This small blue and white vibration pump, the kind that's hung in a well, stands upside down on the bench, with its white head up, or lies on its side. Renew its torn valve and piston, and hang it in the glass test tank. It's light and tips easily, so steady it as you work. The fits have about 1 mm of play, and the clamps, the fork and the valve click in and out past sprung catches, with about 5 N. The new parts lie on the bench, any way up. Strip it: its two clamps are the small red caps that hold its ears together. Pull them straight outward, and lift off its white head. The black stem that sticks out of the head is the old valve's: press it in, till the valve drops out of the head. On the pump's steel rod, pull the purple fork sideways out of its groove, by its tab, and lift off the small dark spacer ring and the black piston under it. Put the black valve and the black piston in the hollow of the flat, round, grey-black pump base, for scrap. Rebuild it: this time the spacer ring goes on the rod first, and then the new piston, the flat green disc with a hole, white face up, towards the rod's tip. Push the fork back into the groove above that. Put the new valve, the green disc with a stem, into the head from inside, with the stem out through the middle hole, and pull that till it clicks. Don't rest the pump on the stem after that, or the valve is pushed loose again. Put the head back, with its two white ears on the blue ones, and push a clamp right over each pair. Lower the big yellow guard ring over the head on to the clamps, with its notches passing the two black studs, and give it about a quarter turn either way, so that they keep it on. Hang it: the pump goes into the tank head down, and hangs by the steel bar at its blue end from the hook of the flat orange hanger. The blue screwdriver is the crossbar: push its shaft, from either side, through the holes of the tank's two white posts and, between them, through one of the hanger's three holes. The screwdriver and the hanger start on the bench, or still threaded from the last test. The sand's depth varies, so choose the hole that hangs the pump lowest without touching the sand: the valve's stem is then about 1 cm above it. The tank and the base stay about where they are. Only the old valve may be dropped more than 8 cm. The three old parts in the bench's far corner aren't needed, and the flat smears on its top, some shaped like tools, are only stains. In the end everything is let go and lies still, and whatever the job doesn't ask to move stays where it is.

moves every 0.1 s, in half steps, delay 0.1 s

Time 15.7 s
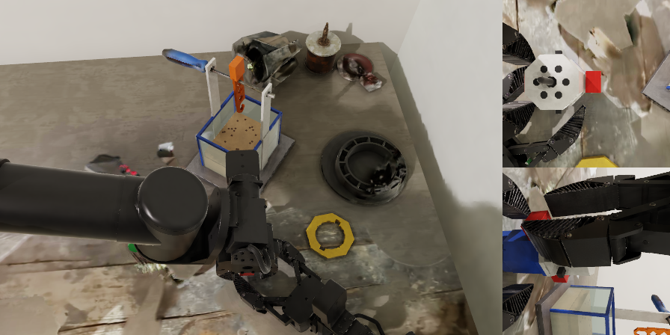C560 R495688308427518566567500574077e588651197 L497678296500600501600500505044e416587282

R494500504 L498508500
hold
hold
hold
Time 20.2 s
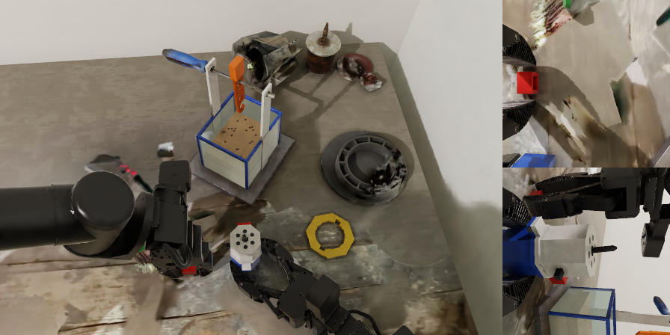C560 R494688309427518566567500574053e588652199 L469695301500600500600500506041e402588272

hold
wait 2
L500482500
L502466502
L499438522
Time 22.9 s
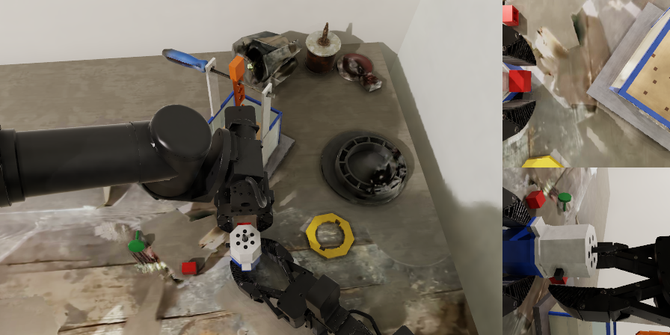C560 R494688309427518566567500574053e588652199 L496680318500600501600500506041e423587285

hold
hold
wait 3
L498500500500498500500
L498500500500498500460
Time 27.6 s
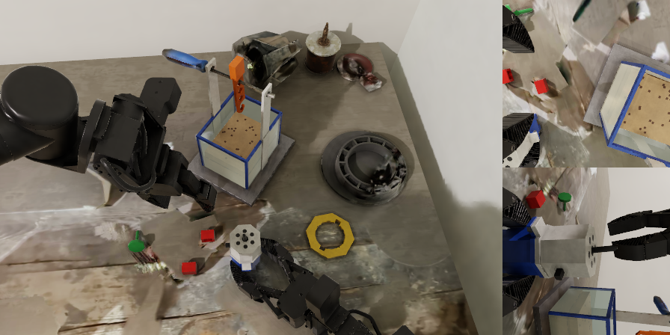C560 R494688309427518566567500574053e588652199 L472664321522597509595480478072e399582269

L565428426536548496500
L583464427540546501500
L590496440546542503500
L569532456530528504500
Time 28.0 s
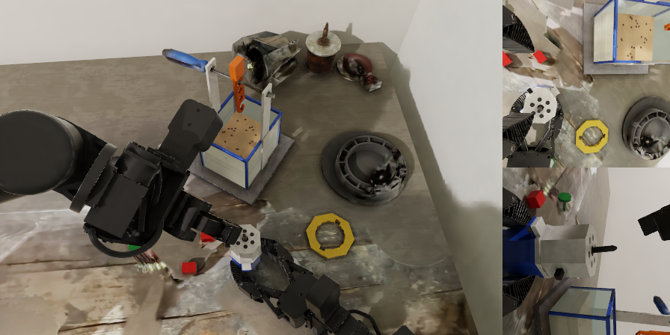C560 R494688309427518566567500574053e588652199 L486653309529591529582492443072e394580264

L545552479516514503500
L522562499506504502500
L514564499
L508554507
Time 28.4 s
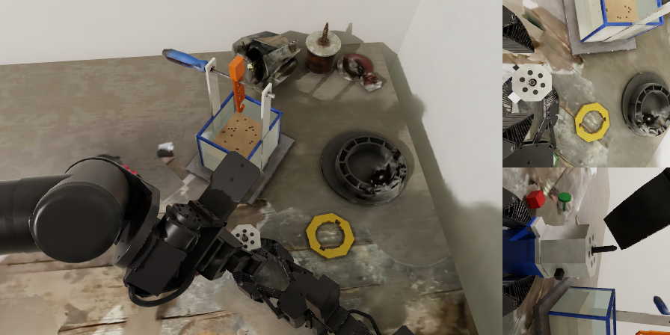C560 R494688309427518566567500574053e588652199 L495663306531588537576501435072e398585268

L506546504
L504524502
L500510500
hold
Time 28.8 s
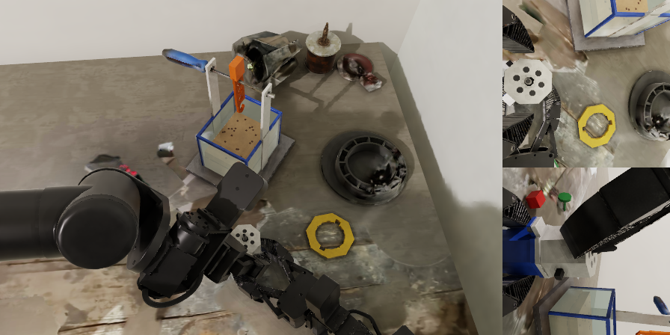C560 R494688309427518566567500574053e588652199 L496670306531588536576500435072e400588270

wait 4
L498500500500504500500
L498500500500504500460
L496498502500500500460
L498498502500500500460
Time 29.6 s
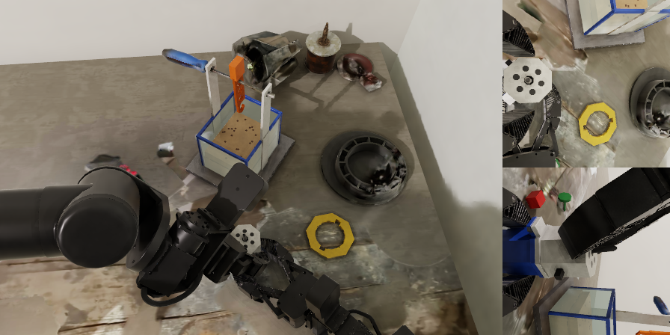C560 R494688309427518566567500574053e588652199 L496670306531588535575500434058e400588270

L500498500500500500460
L498498502500500500460
L498498502500500500460
L498482500
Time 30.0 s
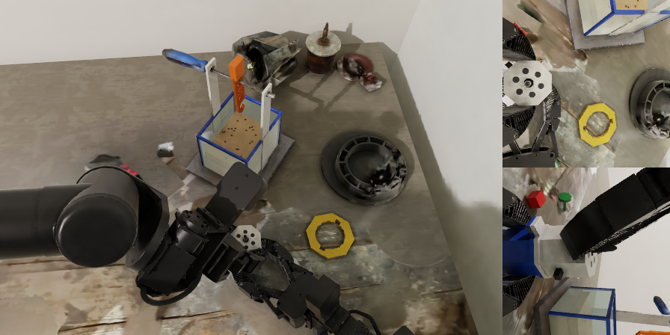C560 R494688309427518566567500574053e588652199 L496670306531588535575500434052e399588269

L498466500
L502446504
L503434508
L524436538502510500490
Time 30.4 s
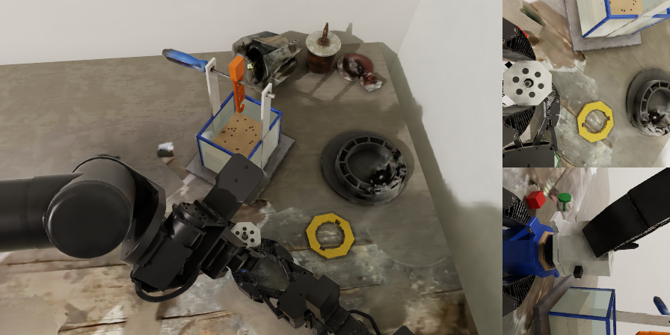C560 R494688309427518566567500574053e588652199 L496664306531589534575499434052e400585270

L542444563502520500490
L554478586504520498490
L558514592504518498490
L549558575502516502490
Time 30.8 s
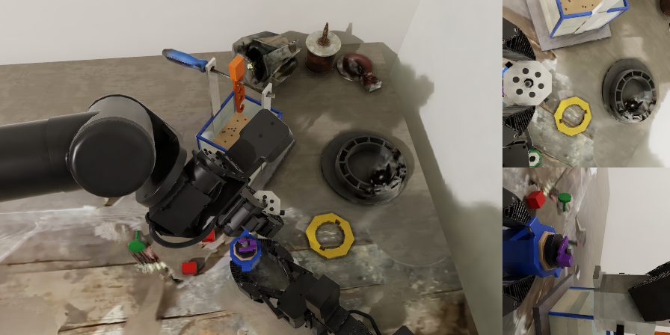C560 R494688309427518566567500574053e588652199 L505657319536588531565499424052e408581277

L540582561500514502490
L526600538498510502490
L518600529498508500490
L509584513498506500490
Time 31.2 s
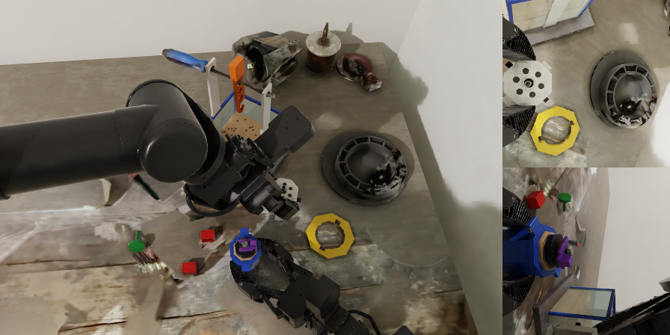C560 R494688309427518566567500574053e588652199 L513674330539588528557500418052e420586284

L502564506
L502546500
L500538498
L500518500
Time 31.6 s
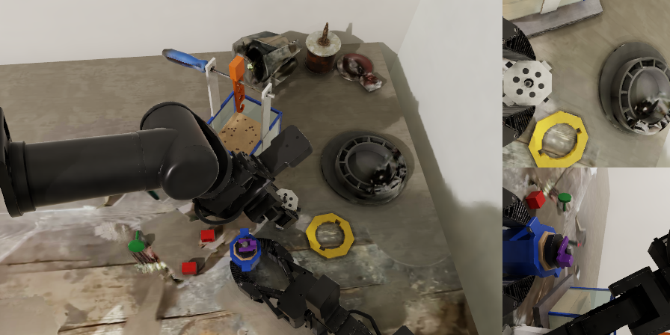C560 R494688309427518566567500574053e588652199 L514686332540588527556500417052e423592285

L500506500
hold
hold
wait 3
L500498500500502500514
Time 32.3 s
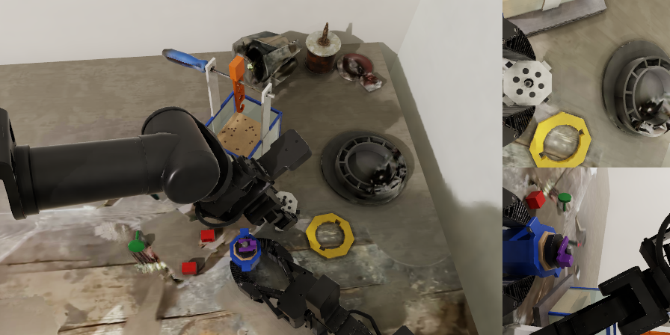C560 R494688309427518566567500574053e588652199 L514688332539588526556500417052e424593285

L500498500500502500511
L500498502500500502510
hold
hold
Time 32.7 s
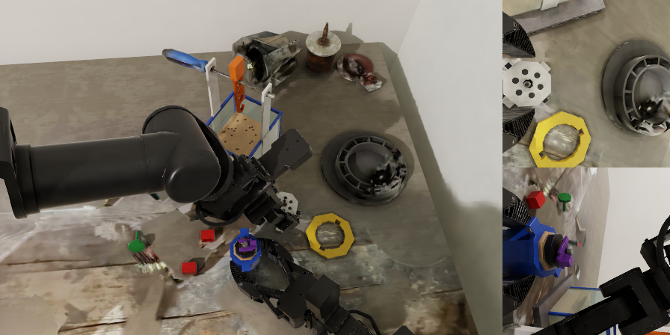C560 R494688309427518566567500574053e587652199 L514688332540588526555500416061e424593285

hold
hold
R500502500 L498480500
R500506500 L498462500
R500504500 L502446502502500498460
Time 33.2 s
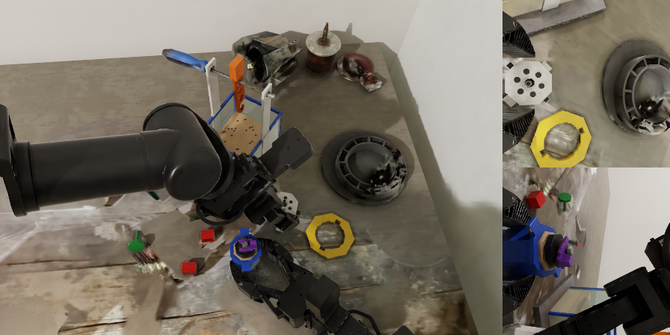C560 R494688309427518566567500574053e587652199 L514686331539589526555500417062e424592285

R500504498 L502440500502500498460
R500504498 L502454498500500498460
R500504498 L502468500500500500466
R500504498 L498490498500500500477
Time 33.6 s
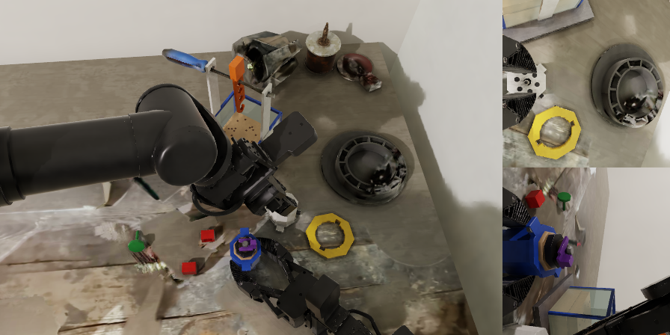C560 R494688309427518566567500574053e587652199 L514676331539588526555500417017e422587285

R500504498 L500500500502500500490
R500504498 L500516500
R500504498 L500528498
L500534496
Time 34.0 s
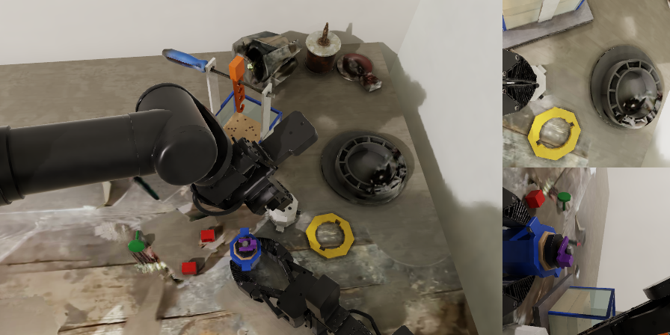C560 R494688309427517566567500574053e587652199 L514677331539588527555501417000e422587285

L498532498
L498522496
L498510496
L498508496
